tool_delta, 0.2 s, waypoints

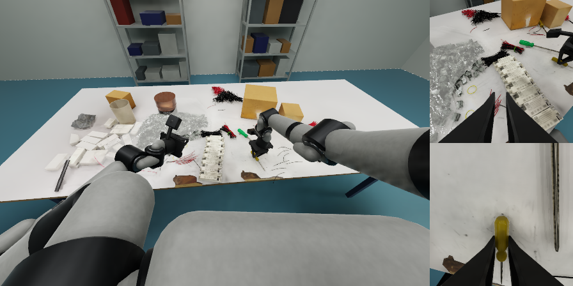R 215 614 493, -11 99 0, 94 11 33, 17. L -119 448 440, 45 48 76, 86 0 -51, 15. Base. Camera 631, 1 73 69, 100 -1 0

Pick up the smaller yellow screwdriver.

R503505475500507500483 L499500500500500499499 B500500500
